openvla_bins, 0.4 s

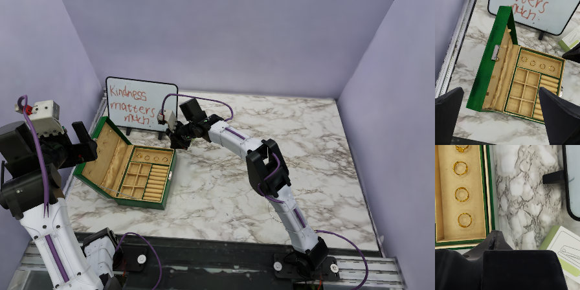R -175 2 996, -79 24 56, 18 -79 59, 1. L -374 3 680, -10 -47 88, 98 -18 2, 87. Camera 900, 3 -57 -82

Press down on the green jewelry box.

130 128 132 129 128 130 0 107 160 135 113 126 105 255
